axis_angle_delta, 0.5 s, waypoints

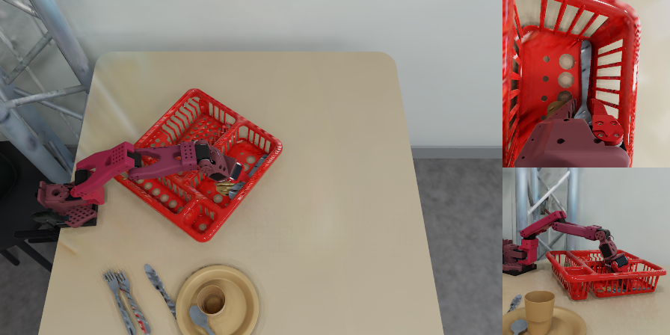R 354 33 21, 48 4 -87, 74 -55 38, 19. Camera 352 -380 912, 2 44 -90, 100 -6 -1

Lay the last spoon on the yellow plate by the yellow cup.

position: 0.2 -0.4 -0.1; rotation: 0.11 -0.99 0.01 1.1; gripper: 0.0
